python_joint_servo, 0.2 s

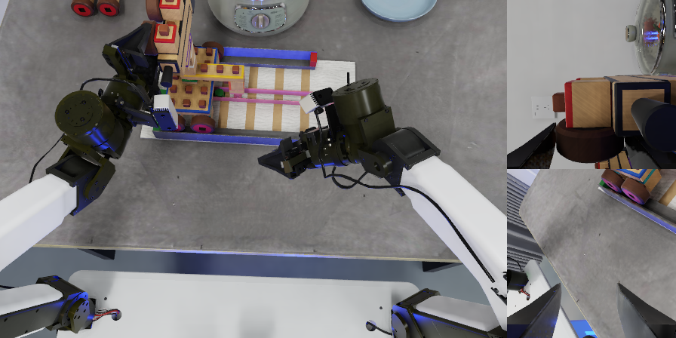R joints 27 78 58 -31 -41 13, 252 -44 177, 9 80 -59, 55 -53 -64, 42. L joints -25 76 40 40 -9 93, 401 151 281, 96 -28 4, 5 1 -100, 51. Camera -2 -28 795, 35 2 -94, 3 -100 -1
right.servo_j([0.473, 1.354, 1.019, -0.542, -0.716, 0.229])
right.gripper.move(0.042)
left.servo_j([-0.440, 1.321, 0.704, 0.697, -0.158, 1.620])
left.gripper.move(0.051)

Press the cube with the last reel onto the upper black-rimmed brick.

right.gripper.move(0.043)
left.servo_j([-0.433, 1.314, 0.747, 0.603, -0.153, 1.607])
left.gripper.move(0.010)
